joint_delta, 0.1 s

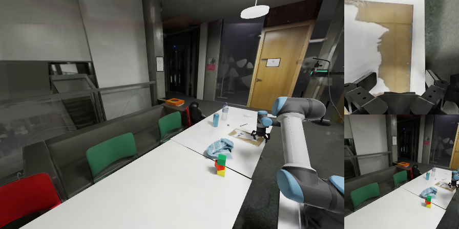R joints -251 -39 73 -121 -97 26, 337 -668 7, -13 2 -99, -98 12 14, 85. Camera 289 706 720, 61 -71 -36, -76 -65 -2

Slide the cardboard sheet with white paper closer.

R483481534480498482500
